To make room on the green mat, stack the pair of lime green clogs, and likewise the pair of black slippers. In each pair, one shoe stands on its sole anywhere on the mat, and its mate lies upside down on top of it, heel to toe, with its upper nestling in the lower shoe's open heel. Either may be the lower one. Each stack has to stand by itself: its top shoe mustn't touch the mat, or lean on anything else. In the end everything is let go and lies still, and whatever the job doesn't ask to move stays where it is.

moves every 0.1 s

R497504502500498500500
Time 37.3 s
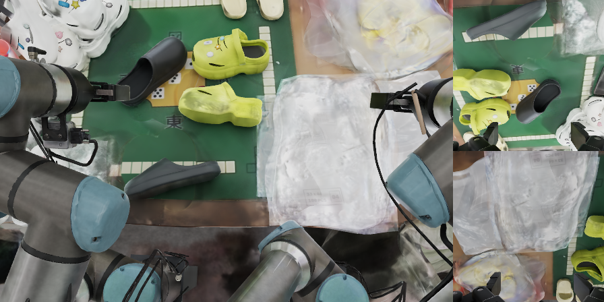C571 R579638323504587549400501506087 L434639329503587549400500506088

R494507504500495500500
R480523513500485499500
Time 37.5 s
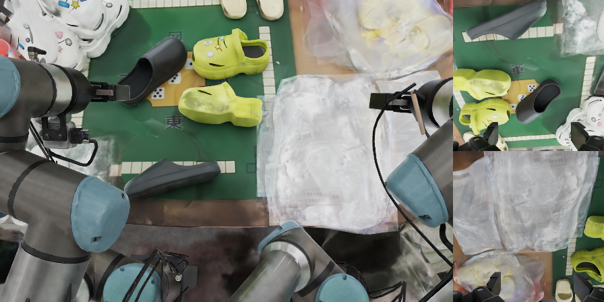C571 R578639323503587549400501505087 L434639329503587549400500506088

R468537521500476498500
R454553530499465497500
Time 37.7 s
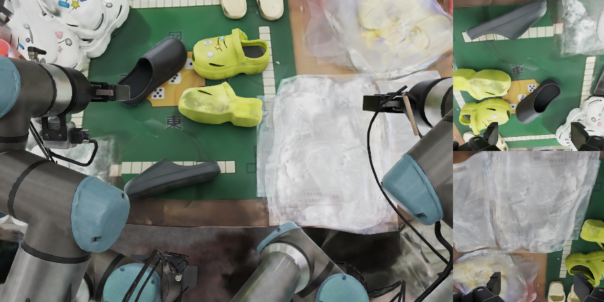C571 R575643325500587549400502496087 L434639329503587549400500506088

R444565537499458497500
R437572540499453497500
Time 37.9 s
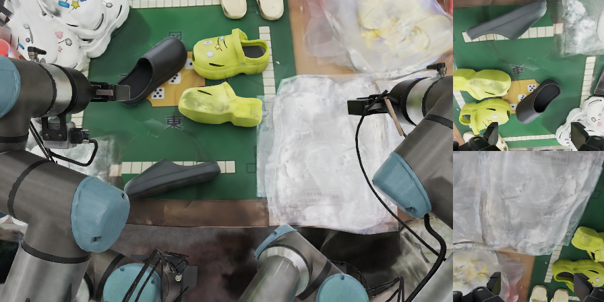C571 R569650329493587548402503479087 L434639329503587549400500506088

R433577542499450497500
R430579543499449496500
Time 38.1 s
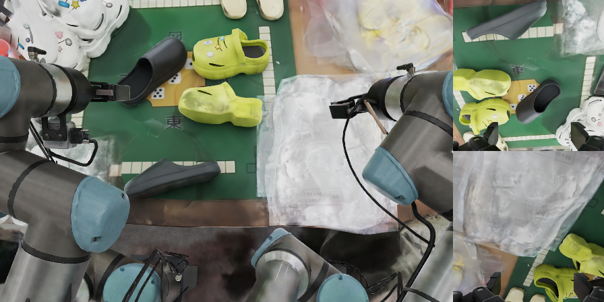C571 R561659335484588545409504460087 L434639329503587549400500506088

R429580543499448496500
R429580543499448496500
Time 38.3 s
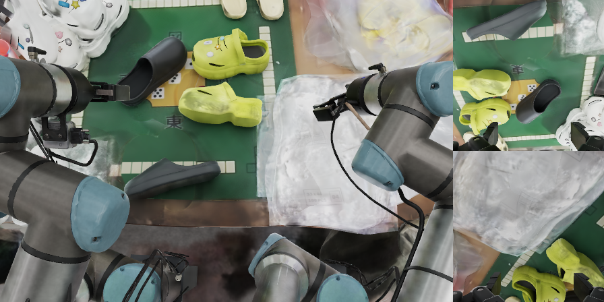C571 R553669340476588541419506441087 L434639329503587549400500506088

R429581542499448496500
R429582542499448497500
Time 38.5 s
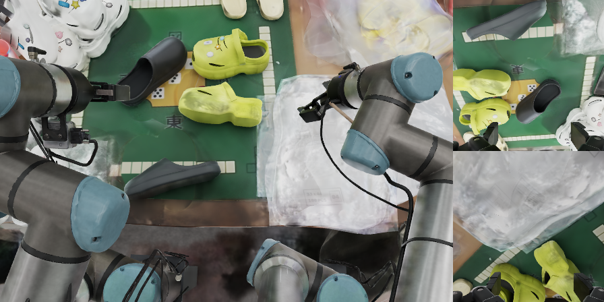C571 R545678345470589534434506425087 L434639329503587549400500506088

R429583542499448497500
R429586541499450497500
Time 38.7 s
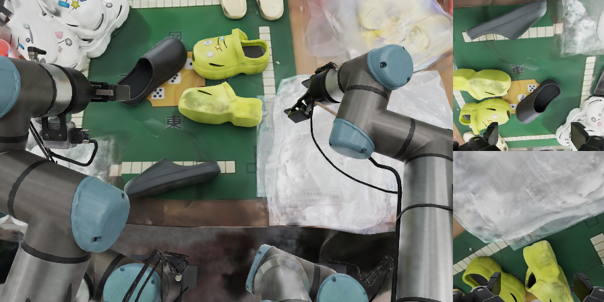C571 R536688350464590526452507412087 L434639329503587549400500506088

R430588540500453497500
R441579532500463498500
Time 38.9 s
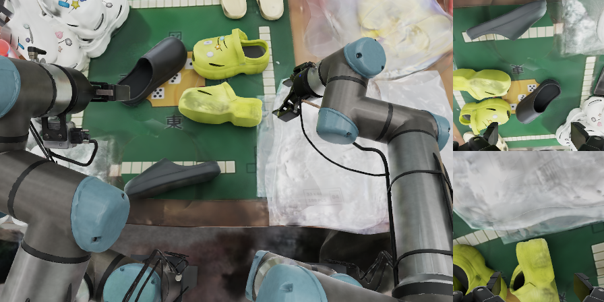C571 R528698355461590519471507405087 L434639329503587549400500506088

R452569524500473498500
R466552516500483499500
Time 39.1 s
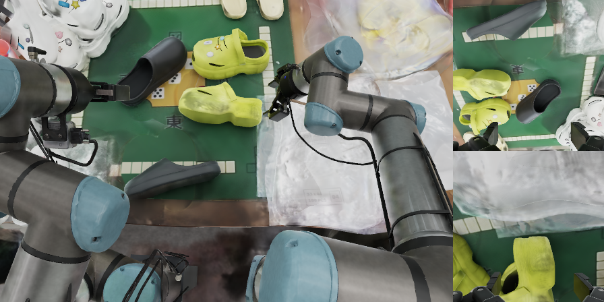C571 R522707358459590513483507402087 L434639329503587549400500506088

R477538510500491499500
R486525506500495499500
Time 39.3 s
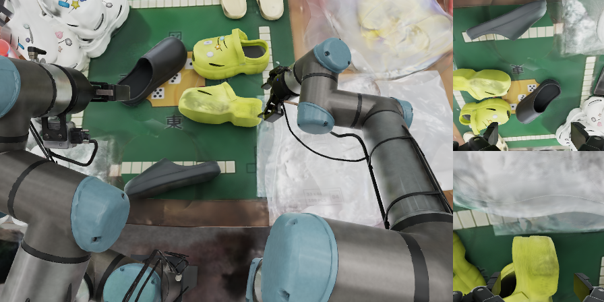C571 R518712360459591512488507401087 L434639329503587549400500506088

R491516503
R495509501
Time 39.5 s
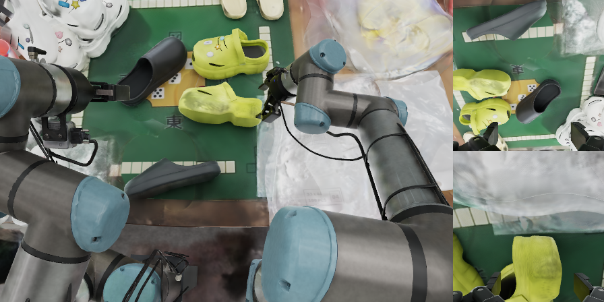C571 R517714360459591511489507401087 L434639329503587549400500506088

R497505500
R498503500
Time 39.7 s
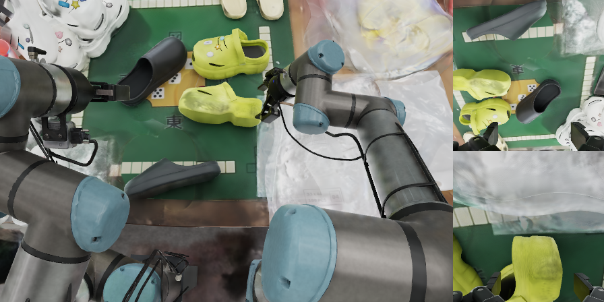C571 R517715360459591511489507401087 L434639329503587549400500506088

R499502500
hold
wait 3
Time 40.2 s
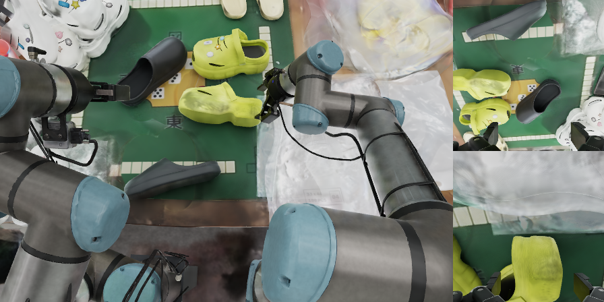C571 R517715360460591511489507401087 L434639329503587549400500506088

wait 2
R499503500
R497505500499500501500
R493515501
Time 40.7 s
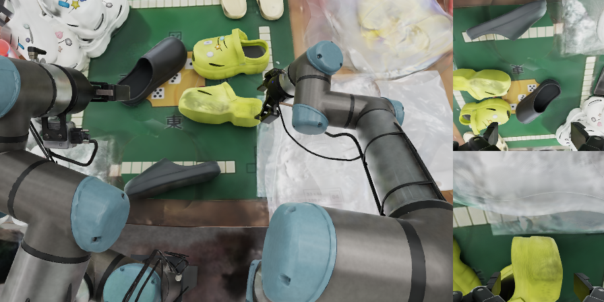C571 R517716360459591511489507401087 L434639329503587549400500506088

R489523501
R486529502
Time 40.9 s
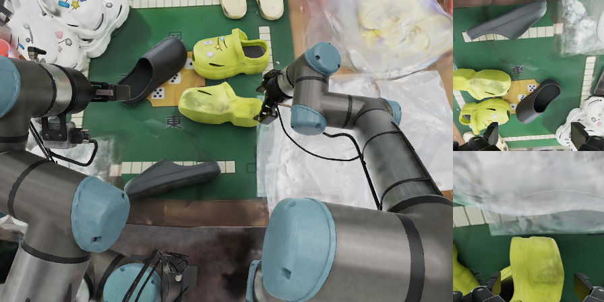C571 R515718360459591510489506401087 L434639329503587549400500506088

R484532503
R486528503
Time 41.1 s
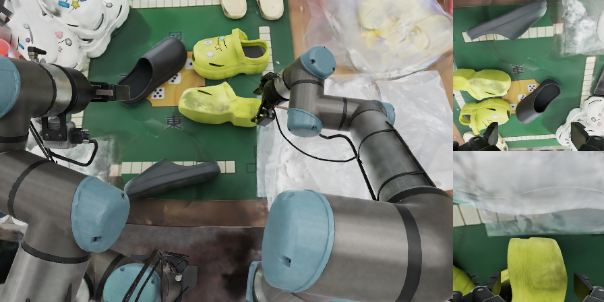C571 R514722361459591510489506401087 L434639329503587549400500506088

R489523503
R493515502500500500460
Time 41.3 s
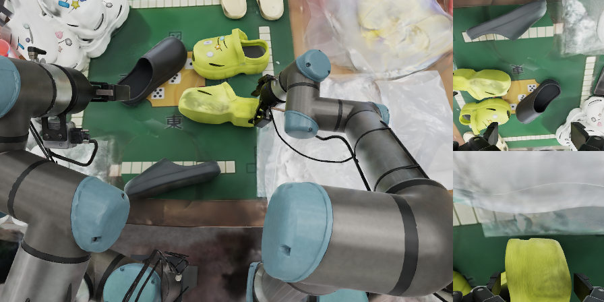C571 R512725361459591510489506401087 L434639329503587549400500506088

R496509501500500500460
R497505500500500500460
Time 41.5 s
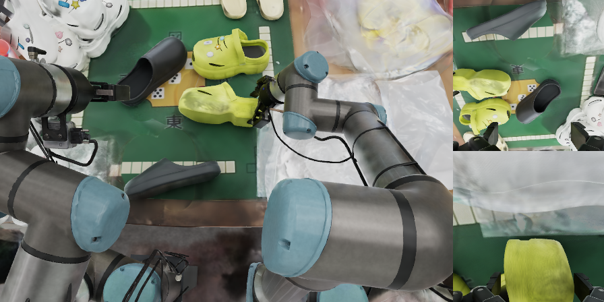C571 R512727361459591510489506401083 L434639329503587549400500506088

R498502500
R499501500500500500460
